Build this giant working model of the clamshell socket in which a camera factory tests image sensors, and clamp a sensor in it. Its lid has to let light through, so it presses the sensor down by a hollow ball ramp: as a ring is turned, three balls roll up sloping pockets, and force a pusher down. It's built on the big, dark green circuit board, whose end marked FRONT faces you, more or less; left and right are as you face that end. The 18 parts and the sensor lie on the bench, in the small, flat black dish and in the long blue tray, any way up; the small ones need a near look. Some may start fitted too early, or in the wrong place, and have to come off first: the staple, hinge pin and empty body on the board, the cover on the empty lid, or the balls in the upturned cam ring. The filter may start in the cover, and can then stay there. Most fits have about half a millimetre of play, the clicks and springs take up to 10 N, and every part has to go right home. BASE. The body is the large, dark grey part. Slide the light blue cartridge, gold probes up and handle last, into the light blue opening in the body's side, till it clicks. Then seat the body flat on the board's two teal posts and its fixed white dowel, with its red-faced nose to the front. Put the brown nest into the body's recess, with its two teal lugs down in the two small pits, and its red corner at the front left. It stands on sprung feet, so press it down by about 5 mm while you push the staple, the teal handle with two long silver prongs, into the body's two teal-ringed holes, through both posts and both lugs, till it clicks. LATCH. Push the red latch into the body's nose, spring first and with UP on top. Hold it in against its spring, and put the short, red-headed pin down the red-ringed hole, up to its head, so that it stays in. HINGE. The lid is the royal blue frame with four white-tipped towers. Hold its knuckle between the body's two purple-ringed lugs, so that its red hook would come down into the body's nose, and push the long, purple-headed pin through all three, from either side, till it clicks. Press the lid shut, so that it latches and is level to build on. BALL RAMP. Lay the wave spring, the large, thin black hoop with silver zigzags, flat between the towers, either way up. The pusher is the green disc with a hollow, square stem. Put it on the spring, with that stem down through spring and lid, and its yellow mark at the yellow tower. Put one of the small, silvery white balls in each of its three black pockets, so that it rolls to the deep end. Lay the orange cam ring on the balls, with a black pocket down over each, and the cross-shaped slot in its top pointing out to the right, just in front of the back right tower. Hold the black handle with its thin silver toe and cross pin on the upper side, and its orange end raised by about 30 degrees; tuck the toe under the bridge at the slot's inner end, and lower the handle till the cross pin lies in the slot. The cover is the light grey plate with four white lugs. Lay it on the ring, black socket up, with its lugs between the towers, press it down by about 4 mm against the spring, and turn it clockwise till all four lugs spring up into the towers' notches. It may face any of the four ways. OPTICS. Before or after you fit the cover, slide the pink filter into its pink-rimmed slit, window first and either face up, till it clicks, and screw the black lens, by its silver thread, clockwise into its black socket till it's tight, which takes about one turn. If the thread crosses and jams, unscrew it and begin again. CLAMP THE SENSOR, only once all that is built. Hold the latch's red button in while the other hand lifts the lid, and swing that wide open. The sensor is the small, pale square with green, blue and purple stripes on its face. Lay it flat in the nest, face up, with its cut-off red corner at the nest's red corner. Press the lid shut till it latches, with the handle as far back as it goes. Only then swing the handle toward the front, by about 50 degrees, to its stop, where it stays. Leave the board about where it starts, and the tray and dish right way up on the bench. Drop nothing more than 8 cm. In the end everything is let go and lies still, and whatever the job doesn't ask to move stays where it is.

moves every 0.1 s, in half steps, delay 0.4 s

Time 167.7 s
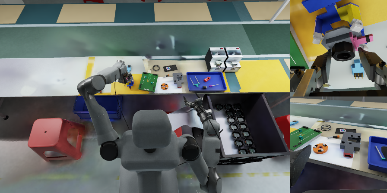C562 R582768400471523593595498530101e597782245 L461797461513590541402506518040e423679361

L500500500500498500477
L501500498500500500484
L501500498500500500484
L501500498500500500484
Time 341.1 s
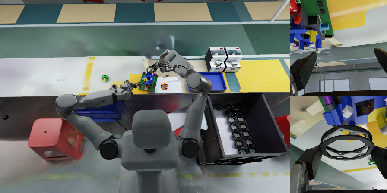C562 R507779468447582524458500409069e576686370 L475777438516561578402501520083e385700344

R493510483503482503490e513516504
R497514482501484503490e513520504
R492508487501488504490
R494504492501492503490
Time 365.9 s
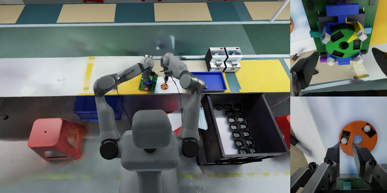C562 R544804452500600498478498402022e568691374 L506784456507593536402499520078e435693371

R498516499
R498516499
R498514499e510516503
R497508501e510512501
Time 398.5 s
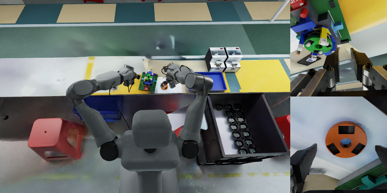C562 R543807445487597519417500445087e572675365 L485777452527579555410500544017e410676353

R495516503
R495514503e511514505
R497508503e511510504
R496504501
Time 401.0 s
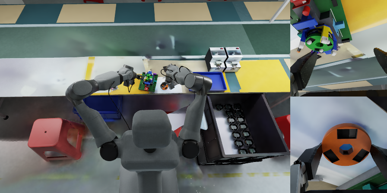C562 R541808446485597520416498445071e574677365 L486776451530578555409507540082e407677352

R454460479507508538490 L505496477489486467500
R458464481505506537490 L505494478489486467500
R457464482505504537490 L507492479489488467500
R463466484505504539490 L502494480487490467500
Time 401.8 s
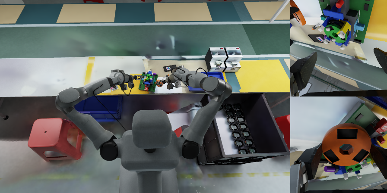C562 R527791441448580530420466451071e594673354 L487773445551567554415549520082e391686344

R466472483501502538490 L504494480485492468500
R465468485503500539490 L502494482483492467500
R465470485503500539490 L502494480481494467500
R465470485500500540490 L502494482480496469500
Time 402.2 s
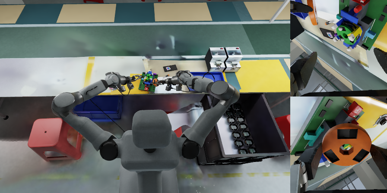C562 R520784438429561534431446451071e605679351 L488771441563558552429570508082e385693339

R461468484498498539490 L498494485480496469500
R461468484499498537490 L498492485480496469500
R461464486499500537490 L497494484480496471500
R462466486496498534490 L498494485481496473500
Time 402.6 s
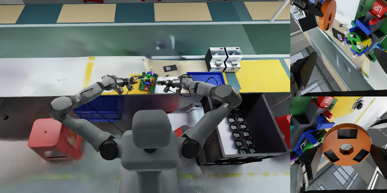C562 R512777435414538535449430450071e612688350 L489769437574548548448585495082e380698336

R467472485495496528490 L499496489484498478500
R473476492497498522490 L499498491486498483500
R483484495498500514490 L497498497493498489500
R492494500 L499496489488500484500
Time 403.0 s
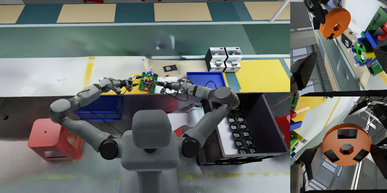C562 R504769432407513534471418451071e615697352 L489767433582537544469593481082e378703334

R497498501 L501492484479500474500
L498496485476500476500
L497498489481500479500
L497500491484500484500
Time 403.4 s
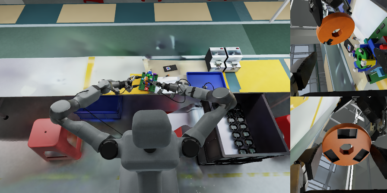C562 R500765430405501532482414452071e614702354 L490766431586530541480594472082e377705334

L497500489484500484500
L498498487482502484500
L498500487482502484500
L497504495490500491500e495522496
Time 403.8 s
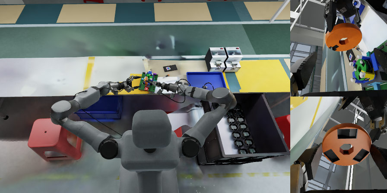C562 R499765430405501532483414452071e614702354 L490764428591521537496591458082e377708334

L499508497e495518494
L496500501
hold
hold
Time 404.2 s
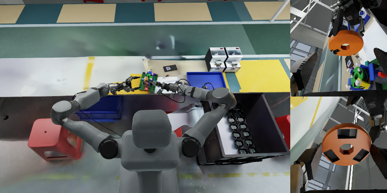C562 R499765430405501532483414452071e614702354 L491763426593515533505585448082e377709334

hold
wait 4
L518506508501506498500
L533510515503508497500
L534510517503508497500
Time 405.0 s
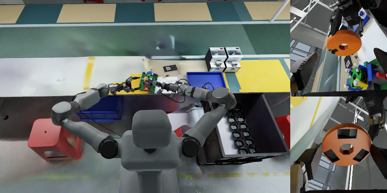C562 R499765430405501532483414452071e614702354 L490763426593514534506585447082e377711335

L526506512
L522504511e505520510
L521502507e501524504
L517500505
L515500507
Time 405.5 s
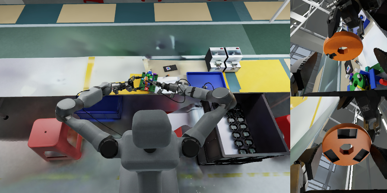C562 R499765430405501532483414452071e614702354 L496765428595512529505585448082e380713340

L517502505
L517500505
L515500505e501518503
L510500503e498516499
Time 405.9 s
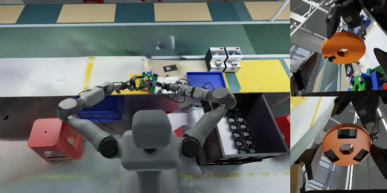C562 R499765430405501532483414452071e614702354 L499765429595512529505586448082e381716342

hold
hold
L497498503
L497498503
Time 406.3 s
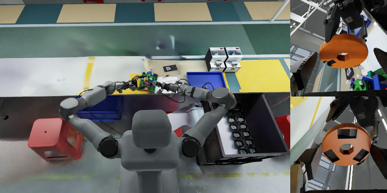C562 R499765430405501532483414452071e614702354 L502766430595512529505586448082e382717344

hold
hold
hold
L500500500500500500472
L500500500500500500472
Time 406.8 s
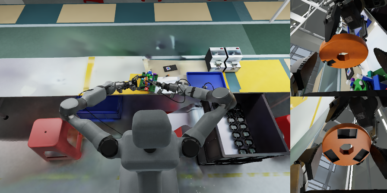C562 R499765430405501532483414452071e614702354 L502766430595512529505586448082e382718343

L500500500500500500480
L501502498499500502484
L501500498499500502484
L501502498500500500484
hold
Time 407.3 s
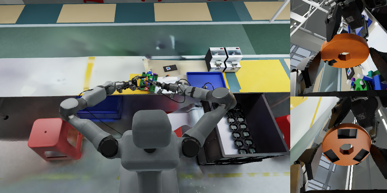C562 R499765430405501532483414452071e614702354 L502765430595512530506585448070e382718343

hold
hold
hold
R501500498500500500514
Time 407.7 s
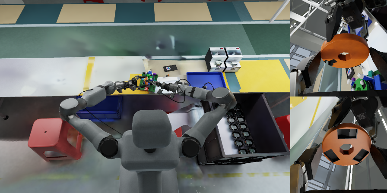C562 R499765430405501532483414452071e614702354 L502765430595512530505586449070e382718343

R501500498500500500508
R500500500500500500505
hold
hold
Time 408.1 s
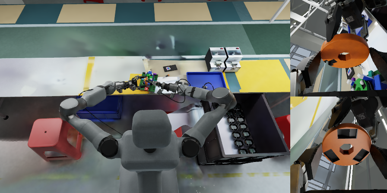C562 R499765430405501532483414452071e614702354 L502765430595512530505586449070e382718343

hold
R530500491
R558500481
R572502478
R540502485
R540500487 L502502507508498509490
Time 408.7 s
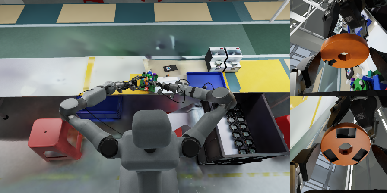C562 R501764429405500532483414452078e616702352 L502766430595512530505585448070e382718343

R555500477 L502506515514496517490e495506494
R571502480 L503500518517496518490e495504494
R570502478 L503500518517498518490
R568500477 L504504514515498519490
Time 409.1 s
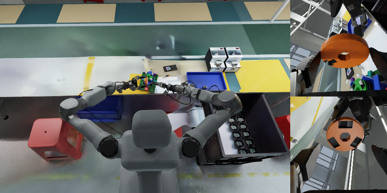C562 R511765426405501532483414452078e621702346 L502766430595513530504586449070e382718343

R569502480 L505500518515498519490
R541500490 L507504517518500524490
R515500500 L506508521522498530490
L508506521521500532490
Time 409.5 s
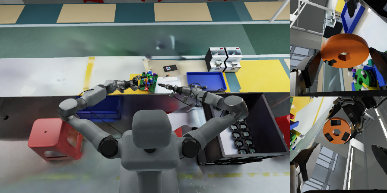C562 R526765421405501532483414452078e628702338 L502769434590524535491591461070e382717343

L509506518519502533490
L506506521519502533490
L506506521517502533490
L506508521516502534490
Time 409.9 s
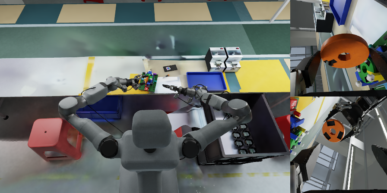C562 R532765420406501533483414452078e630702333 L503771438585536540474592472070e383713344

L506506521516504536490
L507506519514504536490
L505506523514504536490
L503508524512506535490
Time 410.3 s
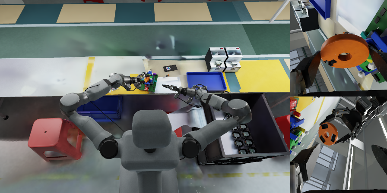C562 R531765420405501533483414452078e630702333 L503773442574550544451586484070e387707348

L502506526512506535490
L500506527511508537490
L502506526510508537490
L502506528508508536490
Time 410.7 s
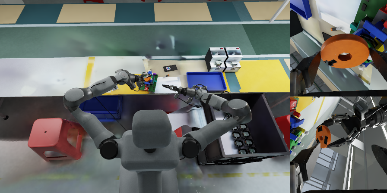C562 R531765420405501532483414452078e630702334 L505776446560564547430571494070e395700353

L502508528508510536490
L501506530508512536490
L500506527507512538490
L501506530506512535490
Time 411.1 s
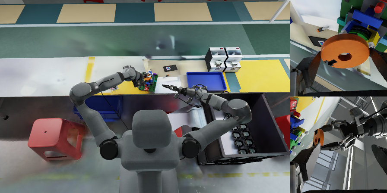C562 R531765420405501532483414452078e630702334 L505778450544575549413550503070e406692359

L501508530504514535490
L497502522502508520490
L500498521503506516490
L495502522502508521490
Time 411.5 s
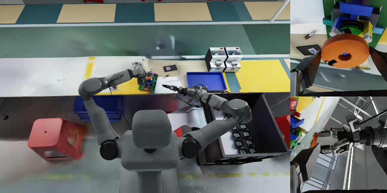C562 R531765420405501532483414452078e630702334 L506781454528583549404524513070e419687364

L503504518502510521490
L499500516502506513490e518514510
L497506510e498520508
L501512503
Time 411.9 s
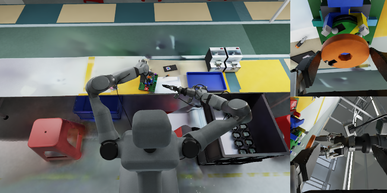C562 R531765420405501532483414452078e630702334 L506783458517586548402507521070e429686367

L499514502
L499508502
L499504502
hold
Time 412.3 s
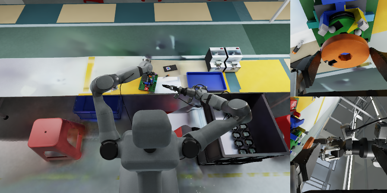C562 R531765420405501532483414452078e630702334 L507784460512587548403499525070e434687369

hold
hold
L499504502499500497490
L499510502497502495490
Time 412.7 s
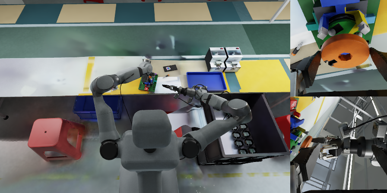C562 R531765420405501532483414452078e630702334 L507786460512587548403499525070e433689369

L496510501
L496508501
L500506500
L500506500
L499506502
L497506501e494516505
